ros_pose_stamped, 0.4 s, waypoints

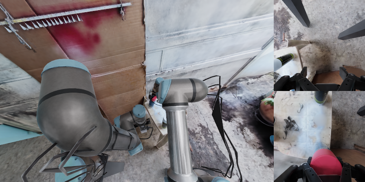R 678 -59 204, 0 12 -99, -53 84 10, 68. L 313 42 354, 0 0 -100, -34 94 0, 88. Camera 72 -10 1213, 56 12 -82, 11 -99 -7
right_pose: {position: {x: 0.6778, y: -0.0593, z: 0.2042}, orientation: {x: -0.278, y: 0.959, z: 0.057, w: 0.016}}
right_gripper: {position: 0.0678}
left_pose: {position: {x: 0.3134, y: 0.0418, z: 0.3540}, orientation: {x: 0.173, y: -0.985, z: -0.002, w: 0.002}}
left_gripper: {position: 0.0876}

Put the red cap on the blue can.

right_pose: {position: {x: 0.6770, y: -0.0604, z: 0.1925}, orientation: {x: -0.278, y: 0.959, z: 0.057, w: 0.015}}
right_gripper: {position: 0.0283}
left_pose: {position: {x: 0.3134, y: 0.0419, z: 0.3538}, orientation: {x: 0.173, y: -0.985, z: -0.002, w: 0.002}}
